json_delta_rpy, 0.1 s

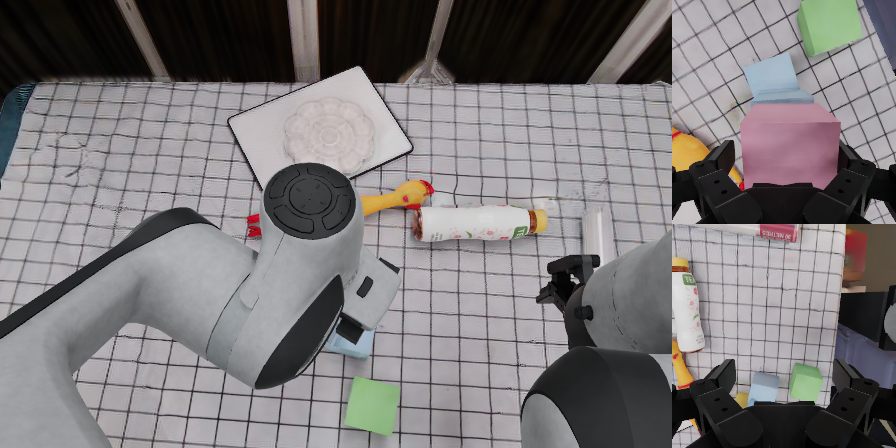R 332 -238 327, 1 0 -100, -100 -4 -1, 85. L 399 15 192, -1 0 -100, -87 50 1, 85. Camera 250 -5 857, 36 0 -93, 3 -100 1

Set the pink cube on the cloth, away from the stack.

{"left": {"position": {"x": -0.1, "y": -0.2, "z": -0.5}}}
